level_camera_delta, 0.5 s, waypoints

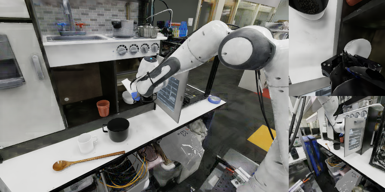R -47 491 808, -24 92 31, -57 -39 73, 3. Camera 540, 2 49 87, 100 -4 0

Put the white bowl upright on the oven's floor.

R488511513500498500497
